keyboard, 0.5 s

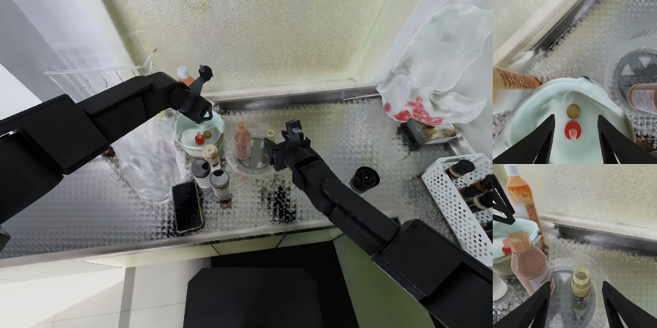R 81 502 368, -41 30 86, 90 0 43, 54. L -129 503 463, 32 87 37, 76 0 -65, 44. Base. Camera 639, 0 87 49, 100 0 0

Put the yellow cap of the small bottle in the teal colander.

R> d2 f1 L> a1 r6 w3 i1
